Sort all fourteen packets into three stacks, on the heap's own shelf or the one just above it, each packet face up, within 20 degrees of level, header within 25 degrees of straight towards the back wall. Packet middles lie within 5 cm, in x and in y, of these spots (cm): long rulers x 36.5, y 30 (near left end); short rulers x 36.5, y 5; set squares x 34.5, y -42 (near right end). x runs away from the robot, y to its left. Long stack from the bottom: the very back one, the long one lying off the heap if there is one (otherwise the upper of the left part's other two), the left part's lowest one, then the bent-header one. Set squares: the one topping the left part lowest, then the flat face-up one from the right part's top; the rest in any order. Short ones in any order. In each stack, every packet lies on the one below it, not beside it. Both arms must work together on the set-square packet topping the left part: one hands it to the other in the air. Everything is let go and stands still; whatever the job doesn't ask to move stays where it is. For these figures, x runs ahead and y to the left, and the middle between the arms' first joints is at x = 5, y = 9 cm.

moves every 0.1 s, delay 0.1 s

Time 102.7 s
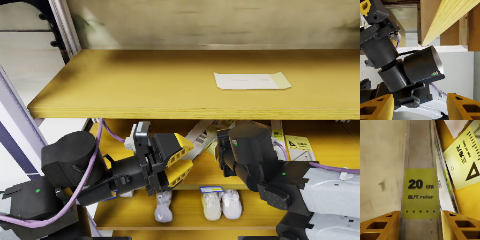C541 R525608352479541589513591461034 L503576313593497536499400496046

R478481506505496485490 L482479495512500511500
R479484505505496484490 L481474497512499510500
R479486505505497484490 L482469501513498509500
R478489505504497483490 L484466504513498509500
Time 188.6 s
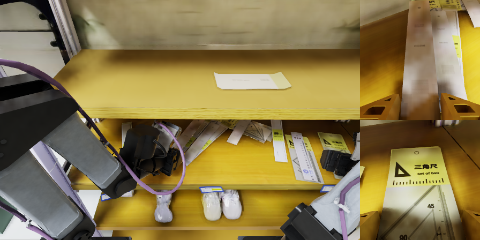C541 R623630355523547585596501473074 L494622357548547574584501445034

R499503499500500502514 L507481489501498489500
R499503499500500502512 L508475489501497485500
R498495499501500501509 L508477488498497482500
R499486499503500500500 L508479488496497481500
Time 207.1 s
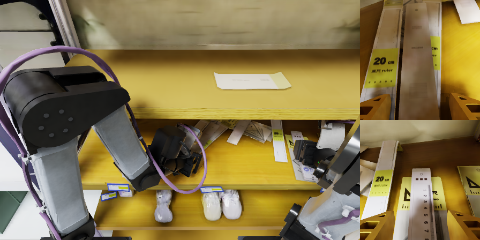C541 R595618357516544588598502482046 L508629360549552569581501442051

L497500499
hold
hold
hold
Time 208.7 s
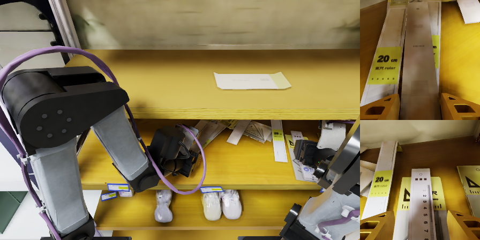C541 R595618356516544589598502481046 L507629360548552570582501443034

hold
L501493500502501498500
L501486499504501497500
L500480498506501496500
L500475499508500494500
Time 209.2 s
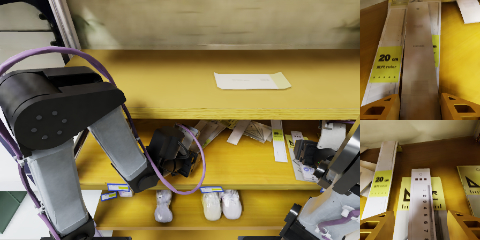C541 R595618356516544589598502481046 L506628359548552571582501443034

L501481500507500495500
L502486502505500497500
L504488503505500497500
L504488503505500497500
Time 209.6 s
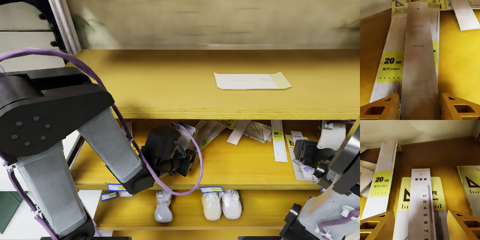C541 R595618356516544589598502481046 L505625358550549572582500443034

L504490503505500498500
L504490503505500498500
L503491503504500498500
L502493503503500498500
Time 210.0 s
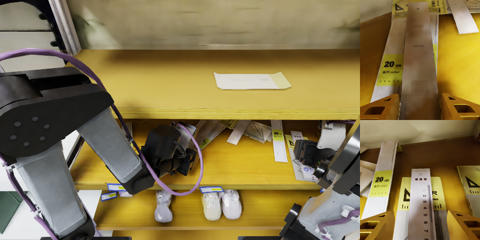C541 R595618356516544589598502481046 L506624359550547572582500443034

L501495502
L500497501
hold
hold
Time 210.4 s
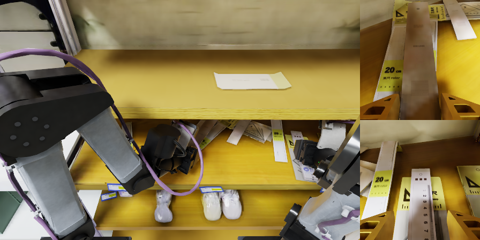C541 R595618356516544589598502481046 L506622359551545573582500443034

hold
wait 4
R486497496503502507522 L500499498500500499500
R472494492505504514522 L501496496500500498500
R472498491504504514512 L502496496
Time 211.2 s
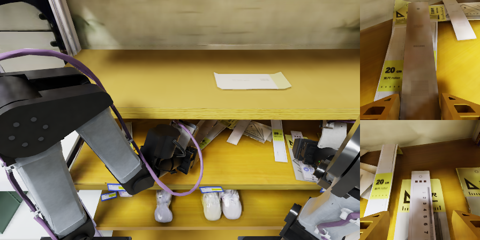C541 R594615357516541590598503481061 L506622359551545574582500443034

R470508490500505520500 L504492493500499495500
R471518490496507526500 L505491490499499493500
R466518490496507530500 L505488486498498489500
R466516491496508532500 L505485486497497485500
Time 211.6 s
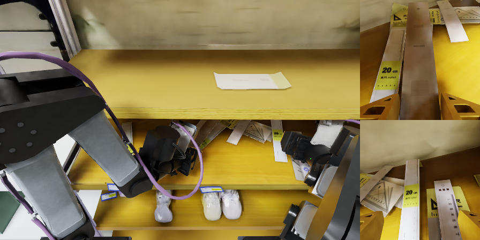C541 R586610356512534593597515482067 L507620357552543574582499442034

R468517490494509533500 L506486487495496483500
R469519490493510534500 L506487488493496482500
R470519490492510534500 L507489490490496480500
R473516491493510533500 L507491491488496479500
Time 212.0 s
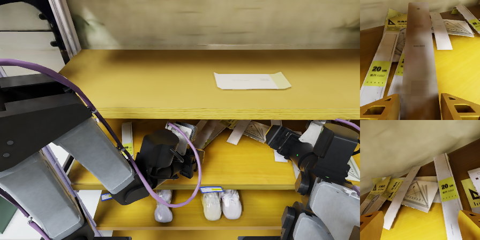C541 R571606356501531595588544484067 L509616352557537573581485444034

R475515491493510532500 L507495493484497478500
R476514492492511531500 L508498493482498478500
R477516493491511530500 L509499493480499477500
R478516494490511529500 L511500493480500477500
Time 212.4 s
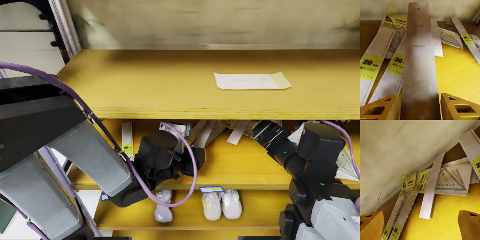C541 R558604355491529595572568486067 L510615350560535572579463451034

R480514495490512528500 L511500491479500477500
R480511495490513527500 L510500490479500477500
R481508495490513527500 L508500488478501477500
R482508495490514526500 L508498486478501477500
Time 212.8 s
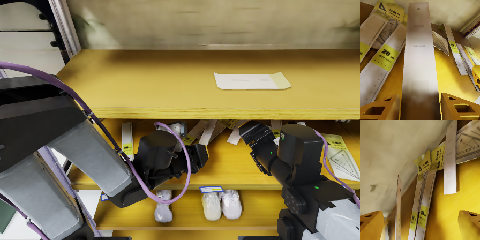C541 R545606353482532593550584480067 L512614348565533568570440462034

R482507494489515525500 L508495485478501476500
R481506493489514524500 L508491485479501475500
R481502493490515524500 L508489485479501476500
R484500494491516522500 L507489486480502478500
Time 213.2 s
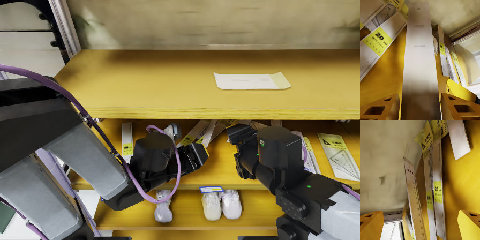C541 R533607350475536590526592470067 L512613345570531564556421477034

R492500497492515516500 L507491488485503482500
R503500501496514510500 L508493487484503483500
R510499504498512504500 L508494487481503482500
R511501504499509500500 L510492486479503480500
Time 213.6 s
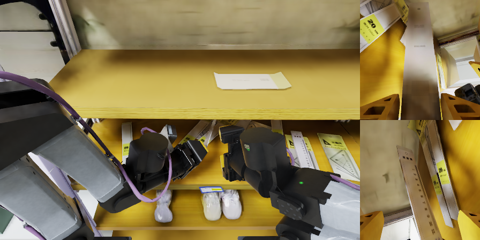C541 R527607348473538588508592462067 L513610343574527562541409490034

R509501503499507498500 L511491486478503480500
R508501503499506498500 L511491487477503480500
R508501502499506497500 L511491488477504480500
R507501502499505497500 L510491488477504481500
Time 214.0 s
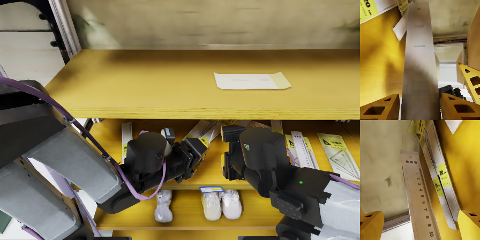C541 R528607348476538589504592462067 L515607341578523558523403507034

R506502501499503497500 L510492489478504482500
R503504500 L509492490482504485500
R502504499 L508493490484504487500
R501503499 L508492490484504487500
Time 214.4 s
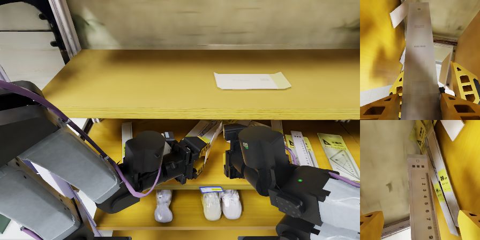C541 R530606349480539590504592461067 L516605339581520555508403524034

L507490490484504486500
L507493490487504489500
L506497491491504493500
L506499492495505496500
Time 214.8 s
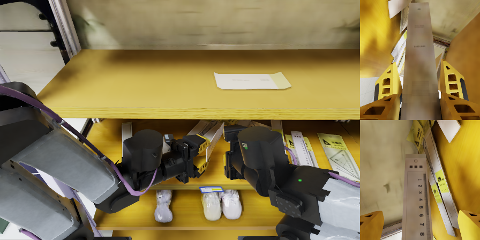C541 R530607349480540590505592460067 L517603338582517554497406535034

L505499493497505497500
L505499493497505498500
L505500493498504498500
L504501495498504499500
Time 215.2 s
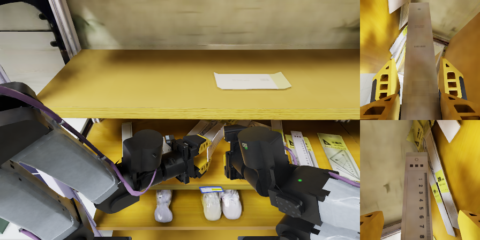C541 R530607349480540590505592460067 L517602338584517552495407537034

L503501496
L502502498
L500503500
L500502501
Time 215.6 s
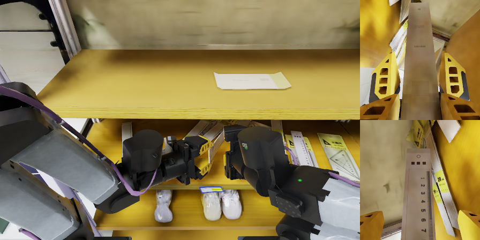C541 R530607349480540590506592461067 L518602336586516549495408539034

L499502501
L499502502
L499502502
L500502501
L500502500
L500502501
L499502502
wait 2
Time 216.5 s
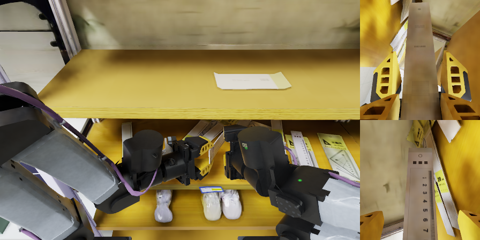C541 R530607349480540590506592461067 L518602336586516549495408539034

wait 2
R497501502500503500500
R495502505500505500500
R494501507501506500500
R495495509503506503500
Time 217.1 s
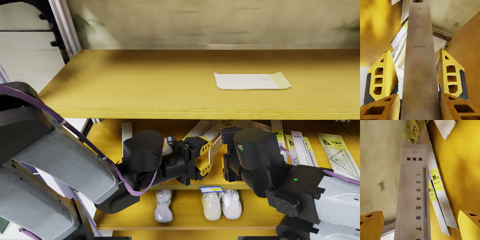C541 R529610348480543588510590458067 L518602336586517549496408539034

R496487510506506505500
R495486510506506506500
R493488510505505505500
R494490509504505505500
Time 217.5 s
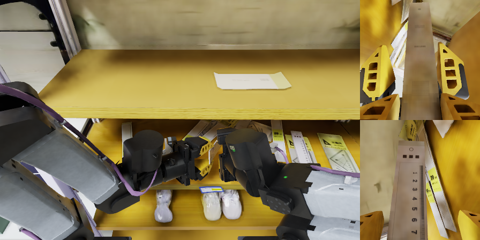C541 R527611349482543588510590458067 L518603336586517549496408539034

R497489508504505505500
R499488506505505505500
R500488505505505505500
R501489505504504504500
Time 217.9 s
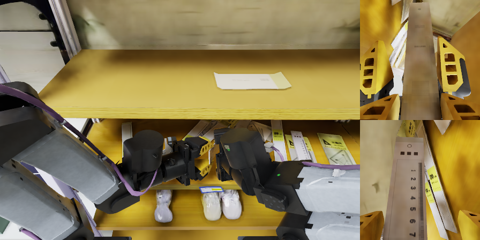C541 R525612350482544588509590457067 L518603336586517549496408539034

R501490505503504503500
R501492504503504503500
R501495503502503502460
R501499501501502501460
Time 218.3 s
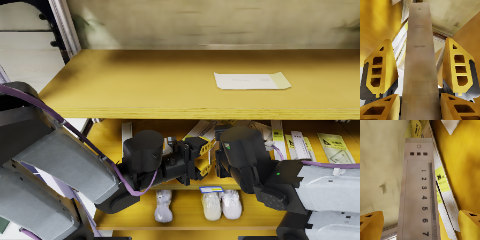C541 R525609351484540590506591460058 L518603336586517549496408539034

R501501500500500500478
R501501500500500500493
R500501499500500499493
R500501499500500500493
hold
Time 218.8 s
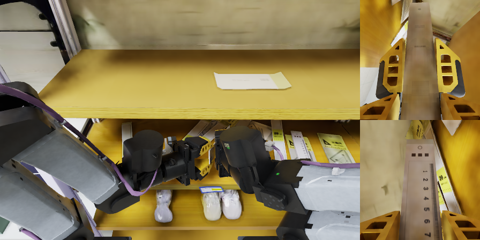C541 R525609351484540590505592460034 L518602336586517549496408539034

hold
hold
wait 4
L500500500500500500522
L500500500500500500522
